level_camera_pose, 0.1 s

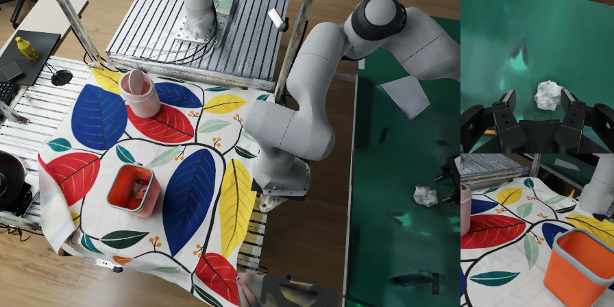R 693 820 251, -3 100 -3, -1 3 100, 59. Camera 998, 0 91 42, 100 0 0
R673705313497600497499503600059

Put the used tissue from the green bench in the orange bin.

R682711316500600500498500600059
